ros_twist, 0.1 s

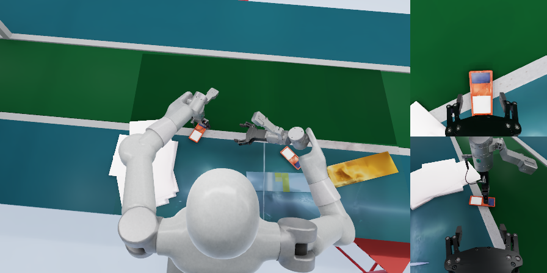R 451 -98 206, 27 81 -53, 95 -32 0, 71. L 552 84 61, 12 -6 -99, -46 -89 -1, 71. Camera -30 51 1308, 38 0 -92, 5 -100 2

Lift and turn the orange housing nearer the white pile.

right_twist: {linear: {x: 0.000, y: 0.000, z: 0.000}, angular: {x: 0.00, y: 0.00, z: 0.00}}
right_gripper: {position: 0.071}
left_twist: {linear: {x: 0.005, y: 0.000, z: -0.076}, angular: {x: 0.00, y: 0.00, z: 0.00}}
left_gripper: {position: 0.071}
